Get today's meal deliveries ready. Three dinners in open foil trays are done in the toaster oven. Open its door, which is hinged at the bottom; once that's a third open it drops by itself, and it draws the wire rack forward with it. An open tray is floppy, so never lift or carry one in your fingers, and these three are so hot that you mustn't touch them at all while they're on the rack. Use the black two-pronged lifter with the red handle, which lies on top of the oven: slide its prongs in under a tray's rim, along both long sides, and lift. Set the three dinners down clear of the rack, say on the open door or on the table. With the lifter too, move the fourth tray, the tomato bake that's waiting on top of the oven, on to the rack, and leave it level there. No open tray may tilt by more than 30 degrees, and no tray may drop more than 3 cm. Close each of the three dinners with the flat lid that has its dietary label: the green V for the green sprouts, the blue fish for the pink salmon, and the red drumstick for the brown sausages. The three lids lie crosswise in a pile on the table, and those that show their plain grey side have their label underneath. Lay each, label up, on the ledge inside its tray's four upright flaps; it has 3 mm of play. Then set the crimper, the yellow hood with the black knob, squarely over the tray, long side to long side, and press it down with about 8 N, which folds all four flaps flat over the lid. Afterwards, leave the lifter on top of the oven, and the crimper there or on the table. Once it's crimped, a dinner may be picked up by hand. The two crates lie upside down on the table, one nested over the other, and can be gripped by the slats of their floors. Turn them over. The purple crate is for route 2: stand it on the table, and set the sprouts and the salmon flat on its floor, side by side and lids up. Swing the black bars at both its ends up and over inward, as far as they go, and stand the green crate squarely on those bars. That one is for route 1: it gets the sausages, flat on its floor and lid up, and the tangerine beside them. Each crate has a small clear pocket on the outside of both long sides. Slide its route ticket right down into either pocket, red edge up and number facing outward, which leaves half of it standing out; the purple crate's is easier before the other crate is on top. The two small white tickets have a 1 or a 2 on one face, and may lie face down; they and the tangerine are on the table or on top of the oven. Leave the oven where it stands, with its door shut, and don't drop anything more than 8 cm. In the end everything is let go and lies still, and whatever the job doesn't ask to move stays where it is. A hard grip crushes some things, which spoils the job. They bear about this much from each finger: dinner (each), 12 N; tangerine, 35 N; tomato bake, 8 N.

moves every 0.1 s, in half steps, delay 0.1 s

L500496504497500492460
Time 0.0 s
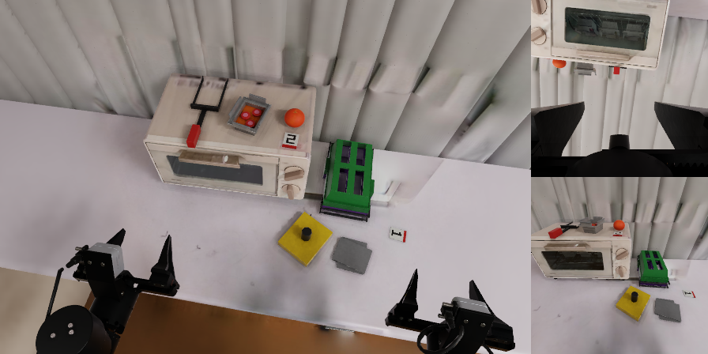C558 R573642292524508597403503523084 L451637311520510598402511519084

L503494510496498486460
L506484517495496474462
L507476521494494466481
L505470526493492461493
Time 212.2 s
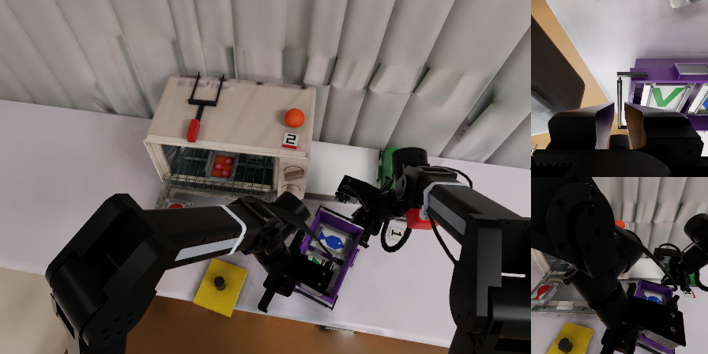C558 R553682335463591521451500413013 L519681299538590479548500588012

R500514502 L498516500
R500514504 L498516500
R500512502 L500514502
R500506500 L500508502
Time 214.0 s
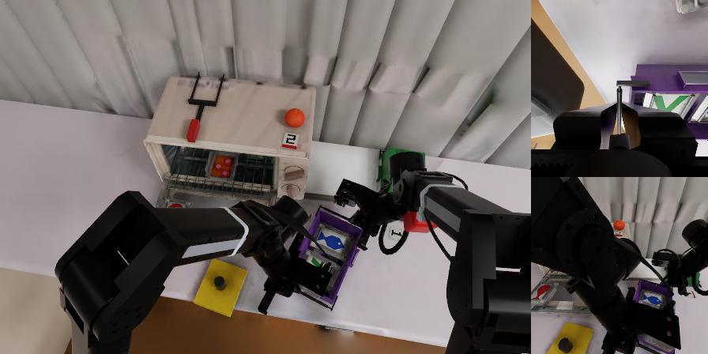C558 R553685335463590521452501413006 L519685299539590478547501588006

hold
R498488498 L500490504
R498476496 L503478506
R495472489 L506470513
R490474483 L508470519
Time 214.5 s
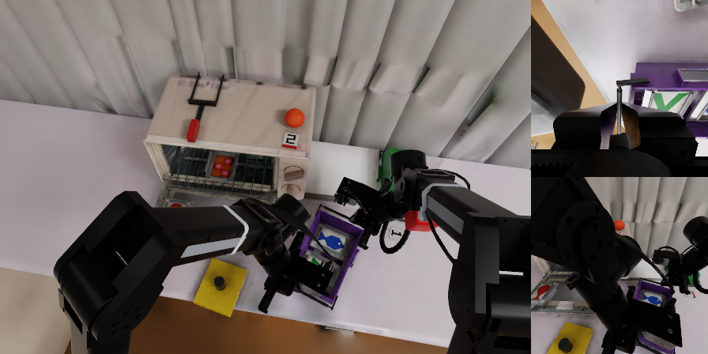C558 R553682335463590521452501412006 L519683299538590478547502588006

R489482479 L511476525
R487486477 L513482529
R487494475 L516492530
R487500473 L516498530
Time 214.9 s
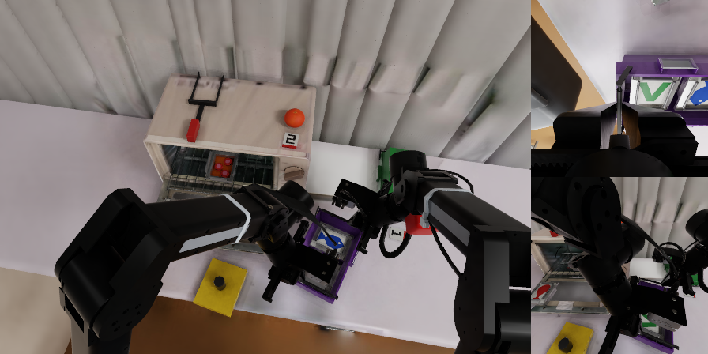C558 R550678331462590521452500412006 L521678303539590478547501588006

R487508477 L513508527
R490512481 L511514523
R495508491 L508510515
R497512492 L505512511
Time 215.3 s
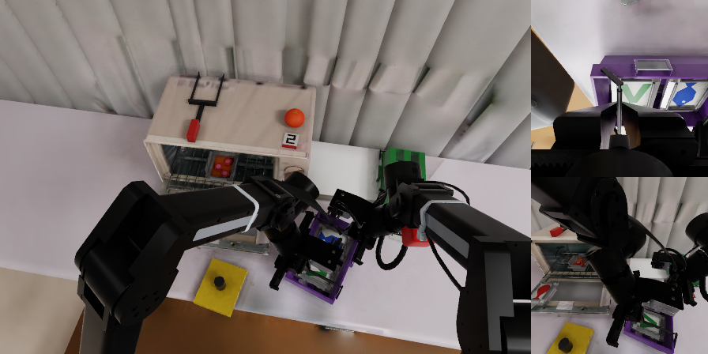C558 R548680326462590521452500412006 L524680308539590479547500588006

R497516492 L505514511
R497518492 L505516509
R498510496 L503510506
R500512498 L503510506
